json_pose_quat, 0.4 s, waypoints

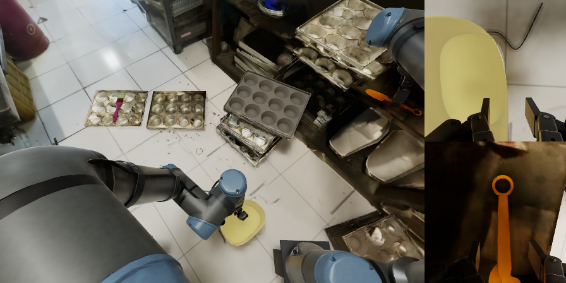R 523 -612 460, -19 -28 -94, -83 56 0, 54. L 188 -66 181, -9 -7 -99, 76 64 -11, 40. Camera 76 1 1007, 44 2 -90, 3 -100 -1
{"right": {"position": [0.523, -0.612, 0.460], "rotation": [0.150, 0.463, -0.870, 0.081], "gripper": 0.054}, "left": {"position": [0.188, -0.066, 0.181], "rotation": [0.026, -0.419, -0.906, 0.050], "gripper": 0.040}}

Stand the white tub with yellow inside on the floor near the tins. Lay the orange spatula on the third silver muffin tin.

{"right": {"position": [0.523, -0.613, 0.454], "rotation": [0.157, 0.466, -0.867, 0.082]}, "left": {"position": [0.187, -0.066, 0.177], "rotation": [0.022, -0.424, -0.904, 0.049]}}
